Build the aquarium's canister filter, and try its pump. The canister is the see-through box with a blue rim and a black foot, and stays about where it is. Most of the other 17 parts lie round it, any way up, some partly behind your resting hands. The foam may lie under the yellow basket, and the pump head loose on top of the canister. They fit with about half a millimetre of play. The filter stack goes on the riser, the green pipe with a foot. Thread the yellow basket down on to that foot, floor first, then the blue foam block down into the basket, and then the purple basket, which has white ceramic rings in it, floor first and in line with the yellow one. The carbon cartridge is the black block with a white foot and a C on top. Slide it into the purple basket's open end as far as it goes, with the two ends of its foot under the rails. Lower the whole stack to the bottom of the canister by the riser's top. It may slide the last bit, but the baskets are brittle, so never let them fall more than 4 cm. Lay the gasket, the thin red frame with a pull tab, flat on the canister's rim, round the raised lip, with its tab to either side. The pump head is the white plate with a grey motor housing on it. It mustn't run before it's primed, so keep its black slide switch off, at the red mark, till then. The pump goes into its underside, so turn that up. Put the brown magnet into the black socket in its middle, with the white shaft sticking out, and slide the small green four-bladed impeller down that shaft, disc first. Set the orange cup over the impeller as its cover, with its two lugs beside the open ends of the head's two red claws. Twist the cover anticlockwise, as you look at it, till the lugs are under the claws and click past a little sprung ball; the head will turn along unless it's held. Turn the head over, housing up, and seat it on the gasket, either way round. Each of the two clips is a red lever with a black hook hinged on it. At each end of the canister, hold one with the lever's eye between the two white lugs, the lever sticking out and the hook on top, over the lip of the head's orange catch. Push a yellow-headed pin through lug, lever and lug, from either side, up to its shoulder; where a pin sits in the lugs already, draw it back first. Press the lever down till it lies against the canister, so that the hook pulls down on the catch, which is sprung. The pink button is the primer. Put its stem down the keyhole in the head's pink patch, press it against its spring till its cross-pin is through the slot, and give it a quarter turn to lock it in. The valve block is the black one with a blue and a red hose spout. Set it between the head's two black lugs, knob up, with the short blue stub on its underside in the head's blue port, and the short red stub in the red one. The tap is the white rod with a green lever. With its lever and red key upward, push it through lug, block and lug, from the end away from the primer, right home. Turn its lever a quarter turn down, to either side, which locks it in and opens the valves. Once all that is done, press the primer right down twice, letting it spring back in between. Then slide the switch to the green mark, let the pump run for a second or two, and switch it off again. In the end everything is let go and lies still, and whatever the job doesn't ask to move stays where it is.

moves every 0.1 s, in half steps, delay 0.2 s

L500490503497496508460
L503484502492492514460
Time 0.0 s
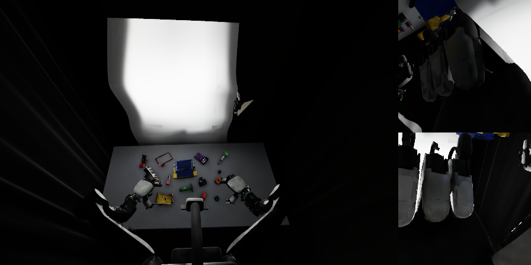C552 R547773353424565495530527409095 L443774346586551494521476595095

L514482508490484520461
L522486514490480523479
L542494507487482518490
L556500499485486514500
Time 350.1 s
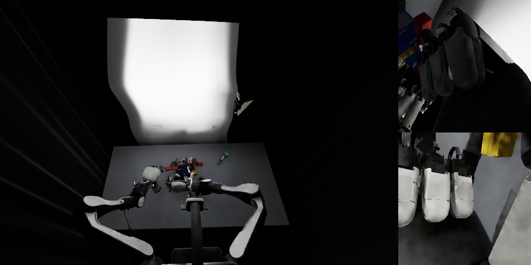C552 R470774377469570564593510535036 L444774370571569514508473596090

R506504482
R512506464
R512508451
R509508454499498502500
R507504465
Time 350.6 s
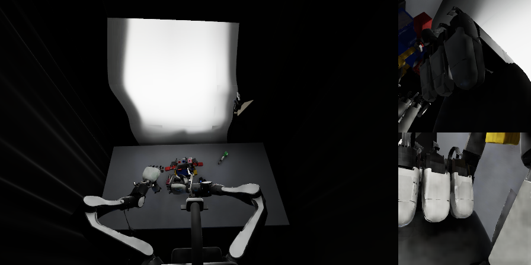C552 R470774373468569564593510536036 L444774370571569514508473596090

R505506471499498502500
R504504478
R502506484501496506500
R498504486504494511500
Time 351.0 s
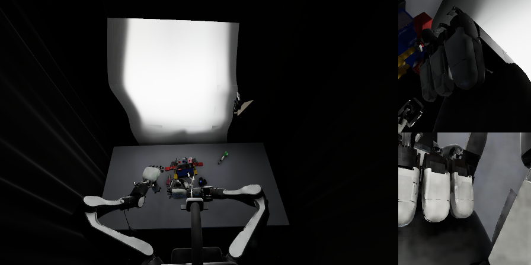C552 R471774367466569564592511537036 L444774370571569514508473596090

R494506485506492512500
R495510486504494511500
R492508487503494510500
R494506491501496506500
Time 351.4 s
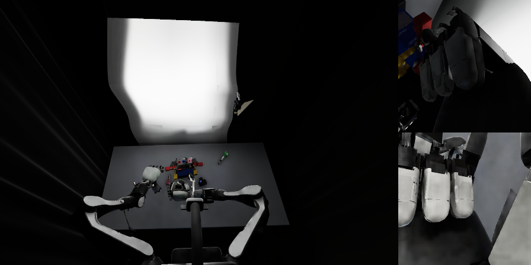C552 R471774365459564566590515541036 L444774370571569514508473596090

R498504496
hold
R501504498
R501504498
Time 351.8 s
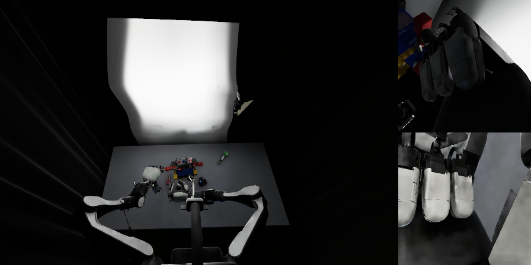C552 R470774364456562565589518543036 L444774370571569514508473596090

hold
hold
hold
hold
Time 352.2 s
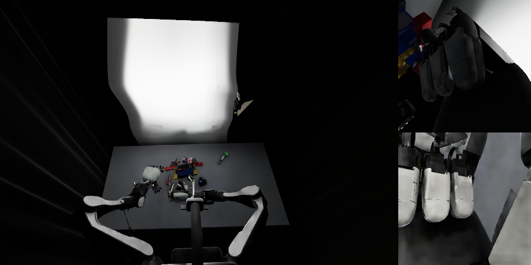C552 R470775363456562565588518543036 L444774370571569514508473596090

R498498503500500500462
R496496509500500500462
R492496517502500501475
R492496524502500501495
R492494524
